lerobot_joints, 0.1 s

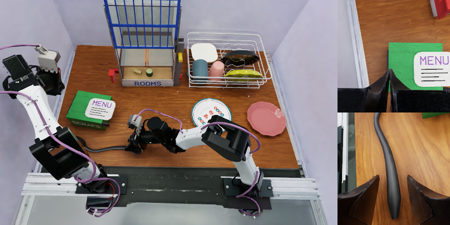R joints 65 123 62 40 -21 10, 168 209 32, 5 94 -35, 95 -15 -29, 45. L joints 36 85 81 -47 33 35, 337 465 216, 76 -13 -64, -17 -99 0, 0. Camera -168 68 934, 49 -3 -87, 1 -100 5
{"right_j1.pos": 65.0, "right_j2.pos": 122.7, "right_j3.pos": 61.6, "right_j4.pos": 39.7, "right_j5.pos": -21.2, "right_j6.pos": 10.2, "right_grip.pos": 52, "left_j1.pos": 36.3, "left_j2.pos": 84.5, "left_j3.pos": 80.8, "left_j4.pos": -46.7, "left_j5.pos": 33.3, "left_j6.pos": 34.8, "left_grip.pos": 0}

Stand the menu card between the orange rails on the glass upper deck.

{"right_j1.pos": 59.1, "right_j2.pos": 122.2, "right_j3.pos": 61.7, "right_j4.pos": 49.5, "right_j5.pos": -28.5, "right_j6.pos": 42.6, "right_grip.pos": 53, "left_j1.pos": 36.3, "left_j2.pos": 84.5, "left_j3.pos": 80.8, "left_j4.pos": -46.7, "left_j5.pos": 33.3, "left_j6.pos": 34.8, "left_grip.pos": 0}
